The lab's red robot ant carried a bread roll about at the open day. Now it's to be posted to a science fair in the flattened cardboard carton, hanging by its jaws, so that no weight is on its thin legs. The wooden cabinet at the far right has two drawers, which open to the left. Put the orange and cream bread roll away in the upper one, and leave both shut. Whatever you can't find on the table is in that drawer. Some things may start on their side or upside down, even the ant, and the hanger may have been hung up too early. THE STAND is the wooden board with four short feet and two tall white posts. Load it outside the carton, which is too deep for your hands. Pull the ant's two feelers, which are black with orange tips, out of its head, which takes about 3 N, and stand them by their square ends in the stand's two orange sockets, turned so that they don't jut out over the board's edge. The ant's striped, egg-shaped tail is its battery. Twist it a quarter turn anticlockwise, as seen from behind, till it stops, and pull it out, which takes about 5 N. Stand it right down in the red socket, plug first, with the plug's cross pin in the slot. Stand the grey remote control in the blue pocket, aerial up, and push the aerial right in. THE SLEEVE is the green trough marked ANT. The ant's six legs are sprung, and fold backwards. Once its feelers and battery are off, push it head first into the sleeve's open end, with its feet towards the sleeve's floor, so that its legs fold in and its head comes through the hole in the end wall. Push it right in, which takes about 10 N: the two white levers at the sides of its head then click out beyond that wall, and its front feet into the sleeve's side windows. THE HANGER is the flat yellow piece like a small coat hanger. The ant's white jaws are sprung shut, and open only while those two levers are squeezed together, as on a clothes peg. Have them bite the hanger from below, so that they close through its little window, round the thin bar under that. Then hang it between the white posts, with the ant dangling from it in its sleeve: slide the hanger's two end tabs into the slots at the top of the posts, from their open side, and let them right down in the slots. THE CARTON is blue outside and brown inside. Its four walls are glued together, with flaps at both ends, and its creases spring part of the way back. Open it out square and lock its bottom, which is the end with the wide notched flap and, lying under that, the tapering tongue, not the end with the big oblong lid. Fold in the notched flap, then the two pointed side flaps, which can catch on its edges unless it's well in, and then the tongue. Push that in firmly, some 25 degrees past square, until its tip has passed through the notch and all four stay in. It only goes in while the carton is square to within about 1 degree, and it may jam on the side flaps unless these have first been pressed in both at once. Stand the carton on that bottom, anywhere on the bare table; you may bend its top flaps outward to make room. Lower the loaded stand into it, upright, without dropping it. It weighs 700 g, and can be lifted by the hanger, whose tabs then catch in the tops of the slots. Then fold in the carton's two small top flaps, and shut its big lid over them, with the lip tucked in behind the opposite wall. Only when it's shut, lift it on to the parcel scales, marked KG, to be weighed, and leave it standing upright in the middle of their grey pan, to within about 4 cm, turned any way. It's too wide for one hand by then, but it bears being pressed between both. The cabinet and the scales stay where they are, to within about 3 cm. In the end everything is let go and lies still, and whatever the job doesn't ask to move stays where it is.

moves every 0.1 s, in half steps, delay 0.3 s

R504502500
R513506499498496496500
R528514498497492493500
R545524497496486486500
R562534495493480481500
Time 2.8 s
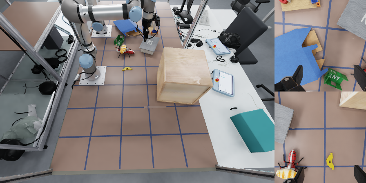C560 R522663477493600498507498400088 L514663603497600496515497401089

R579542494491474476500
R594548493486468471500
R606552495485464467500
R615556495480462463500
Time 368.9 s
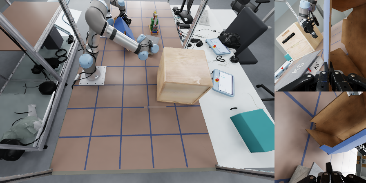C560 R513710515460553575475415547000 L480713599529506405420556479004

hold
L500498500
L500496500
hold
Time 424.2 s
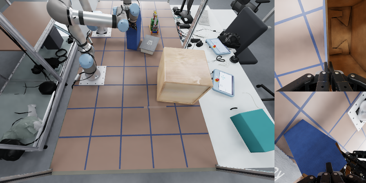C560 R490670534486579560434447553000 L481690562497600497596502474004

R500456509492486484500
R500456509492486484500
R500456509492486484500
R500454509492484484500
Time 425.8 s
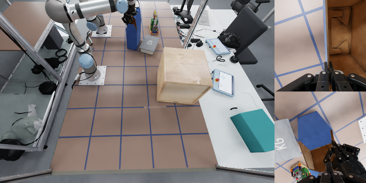C560 R491648538497588547411476539000 L481690562497600497596502474004

R516464510487478477500
R519466513486476476500
R522466514485474474500
R519476511488480479500
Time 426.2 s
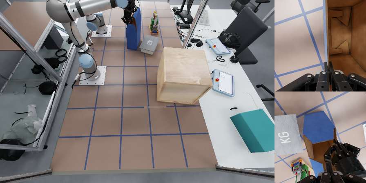C560 R492643540501591542406486532000 L481690562497600497596502474004

R514484507492486484500
R509490505496492491500
R505496502497496495500
hold
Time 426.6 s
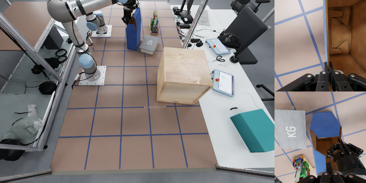C560 R494640541506592538403497523000 L481690562497600497596502474004

hold
hold
hold
hold
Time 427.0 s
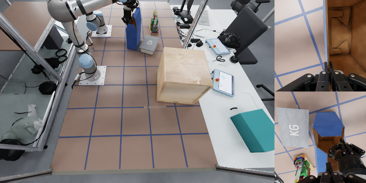C560 R495639541508593536402500521000 L481690562497600497596502474004

hold
R497512504
R494522505
R491534509
R489542510
R489544510
R489546510
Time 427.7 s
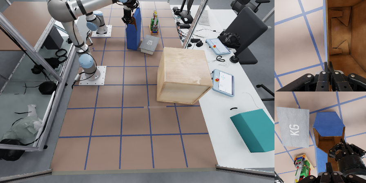C560 R495640542508593536402500521000 L481690562497600497596502474004

R489548510
R489540510
R493540508
R497542508
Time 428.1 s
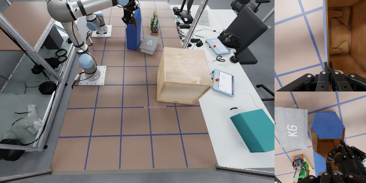C560 R494645543508593536402500521000 L481690562497600497596502474004

R501544506
R503546507
R514538502
R525528497
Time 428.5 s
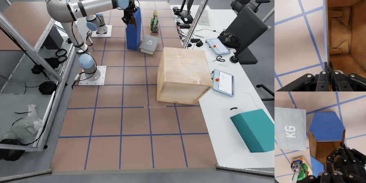C560 R494650544508593536402500521000 L481690562497600497596502474004

R524518495
R532510494
R536506492
R532502494
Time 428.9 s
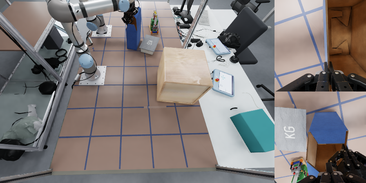C560 R495654545508593536402501521000 L481690562497600497596502474004

R536502492
R538502491
R532502492
R535502490
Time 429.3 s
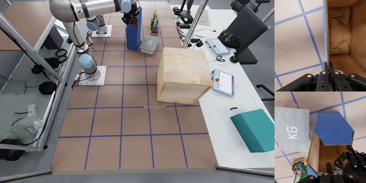C560 R499655544508593536402501521000 L481690562497600497596502474004

R538502491
R532502492
R536502492
R538502491
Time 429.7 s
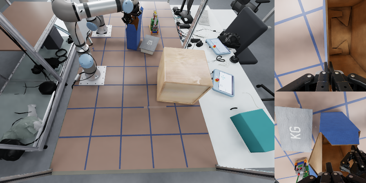C560 R503656543508593536402501521000 L481690562497600497596502474004

R532500492
R535500490
R538500491
R532502492
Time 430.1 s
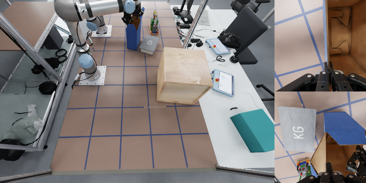C560 R507656542508593536402500521000 L481690562497600497596502474004

R536502492
R538502491
R532502492
R512504497
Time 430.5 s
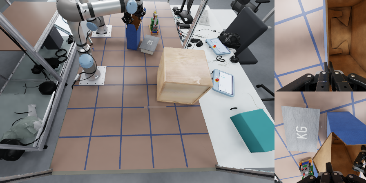C560 R511656541508593536402500521000 L481690562497600497596502474004

R491506500
R481506502
R469508506
R461506507
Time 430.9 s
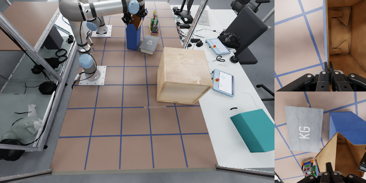C560 R515656540508593536402500521000 L481690562497600497596502474004

R455506508
R453506509
R451508510
R451508510
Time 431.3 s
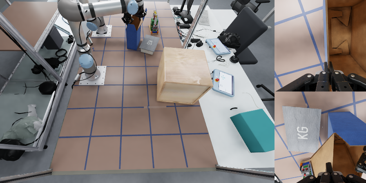C560 R512657541508593536402500521000 L481690562497600497596502474004

R453506509
R457506507
R460506503
R462506500
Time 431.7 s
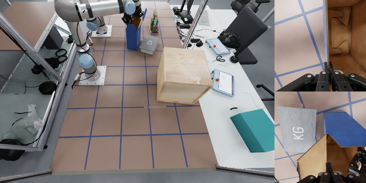C560 R506658542508593536402500521000 L481690562497600497596502474004

R466506498
R470506497
R471506496
R473506495
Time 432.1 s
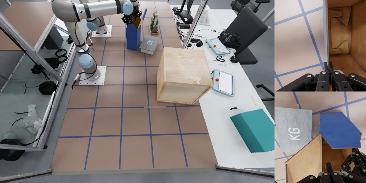C560 R502658543508593536402500521000 L481690562497600497596502474004

R476504496
R478504495
R480504496
R482504495
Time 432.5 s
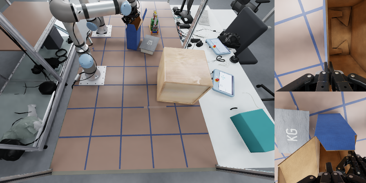C560 R498659543508593536402500521000 L481690562497600497596502474004

R485504496
R485502496
R488502497
R488502497
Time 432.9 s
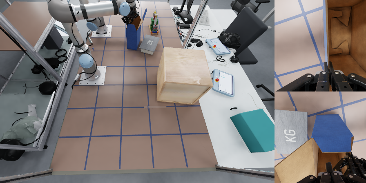C560 R496660542508593536402500521000 L481690562497600497596502474004

R490502498
R490502498
R490502498
R490502498
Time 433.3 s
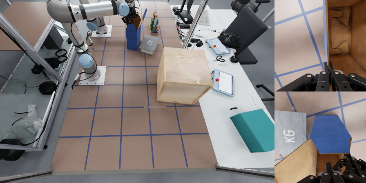C560 R495660542508593536402500521000 L481690562497600497596502474004

R490502498
R490502498
R490502498
R490502498
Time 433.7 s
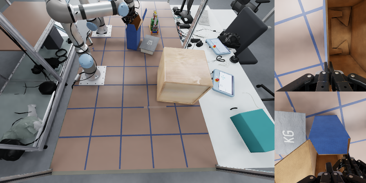C560 R494660542508593536402500521000 L481690562497600497596502474004

R489502496
R490502498
R492502497
R495500498
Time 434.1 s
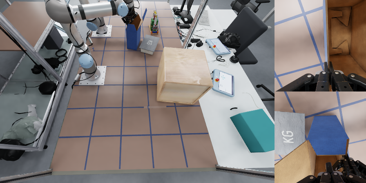C560 R493660542508593536402500521000 L481690562497600497596502474004

hold
hold
hold
L500500500501500502517
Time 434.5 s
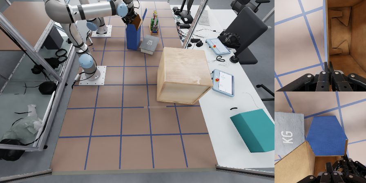C560 R492660541508593536402500521000 L481690562497600497596502474004

L500500500501500502517
L500500500501500502517
L500500500500500500517
L500500500500500500505
hold
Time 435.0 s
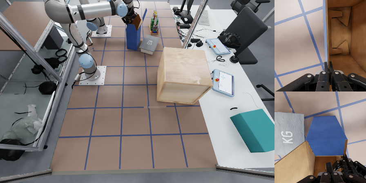C560 R492660541508593536402500521000 L481690562497600497596502474010

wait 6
L500488500
L500476500
L500464500
L501456502
L501462502
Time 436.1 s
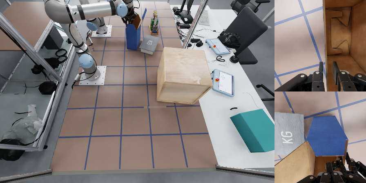C560 R492660541508593536402500521000 L481689562497600497596502474021

L501460502
L503458501
L503454501
L503452501
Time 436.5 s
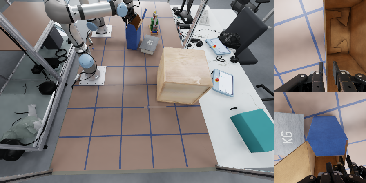C560 R492660541508593536402500521000 L481685562497600497596502474021

L503460501
L501472502
L501482502
L501490502
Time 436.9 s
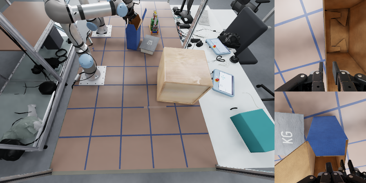C560 R492660541508593536402500521000 L481680562497600497596502474021

L501494502
L500496500
hold
hold
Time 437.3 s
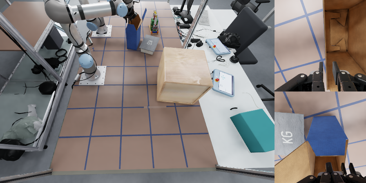C560 R492660541508593536402500521000 L481678562497600497596502474021

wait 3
L511496510496500502500
L535480537486498509500
L566456575473496513500
L596430616457492516500
L615410647446490512500
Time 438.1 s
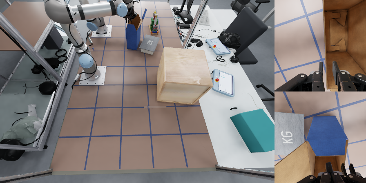C560 R492660541508593536402500521000 L482677562497600497596502474021

L616402658443488507500
L597414640450490501500
L567438601464492499500
L540462563479494497500
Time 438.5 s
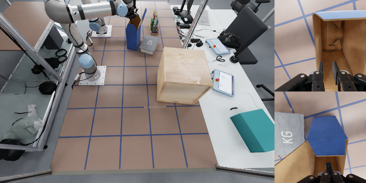C560 R492660541508593536402500521000 L492670574491598482597504476021

L521480535488496499500
L510492517
L504498509
L502500504
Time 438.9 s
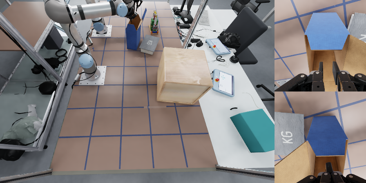C560 R492660541508593536402500521000 L501661588492593465598501479021

hold
hold
hold
hold
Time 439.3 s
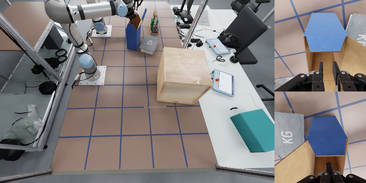C560 R492660541508593536402500521000 L502660589492593463598500479021

R500510509 L499508494500500500480
R501518517 L499516487500500500480
R503526525 L497524484500500500480
R501534530 L497530479
R502536532501502502500 L497532479500498500494
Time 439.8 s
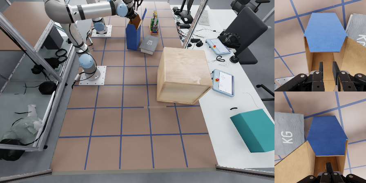C560 R492660541508593536402500521000 L502660589492593463598500480021

R501538535 L496532478
R502536532 L497532479
R501538526 L497534484
R500542518 L497538488
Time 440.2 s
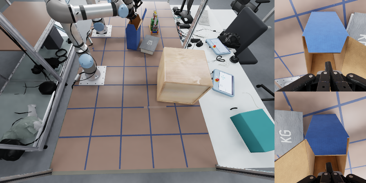C560 R492664545508593537402500521000 L502664587492593463598500480000

R498542505 L498536501
R497542495 L500534509
R493532481 L504524522
R493522470 L505516533
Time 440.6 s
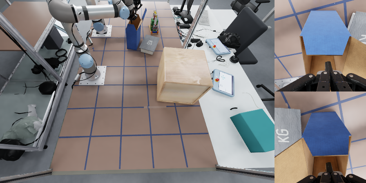C560 R493668548508593537402500522000 L502668585492593463598500480000

R491512462 L508510540
R489506457 L508508545
R490504454 L508506545
R487504453 L509504547
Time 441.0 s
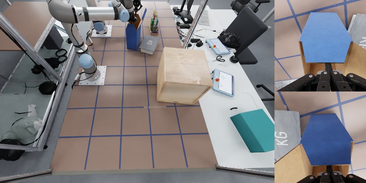C560 R492672546508593537402499522000 L502671587492593463598500480000

R488494455 L507492543
R489486459 L508482540
R490480465 L505476535
R492472473 L504468527
